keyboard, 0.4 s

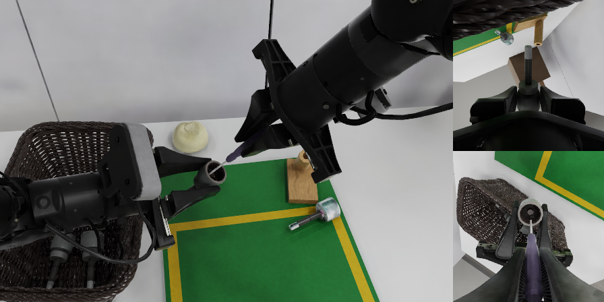R 27 338 352, -55 81 21, 39 46 -80, 10. L -27 425 377, 88 24 41, -29 -41 86, 30. Camera 583, 0 71 71, 100 0 0

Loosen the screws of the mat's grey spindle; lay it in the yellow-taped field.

R> a1 f3 x10 L> x30
